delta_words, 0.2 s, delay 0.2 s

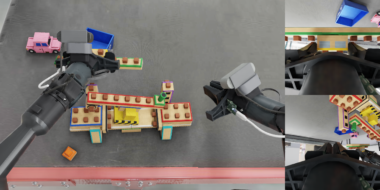R 198 597 336, -51 56 66, -79 -1 -61, 0. L -110 614 447, 15 55 82, -99 12 10, 63. Camera 840, 3 88 47, 100 -3 0

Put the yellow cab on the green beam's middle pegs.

R right 0 tipaway 0 L right 7 up 10 near 4 ccw 2 tipleft 1 close 41
